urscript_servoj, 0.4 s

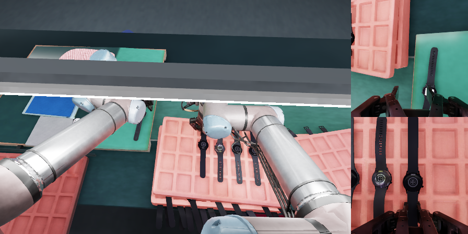R joints 91 -75 103 -118 -90 5, 550 -160 121, 0 -1 -100, 6 100 -1, 19. L joints 67 -68 93 -125 -105 -25, 629 103 159, 6 -31 -95, -1 95 -32, 60. Camera 118 -58 899, 54 3 -84, 5 -100 0
servoj([1.5948, -1.3108, 1.8064, -2.0549, -1.5732, 0.0916]) # right
rq_move(201) # right
servoj([1.1622, -1.1929, 1.6282, -2.1861, -1.8358, -0.4372]) # left
rq_move(81) # left

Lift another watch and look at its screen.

servoj([1.5949, -1.3124, 1.8122, -2.0617, -1.5730, 0.0916]) # right
rq_move(255) # right
rq_move(80) # left
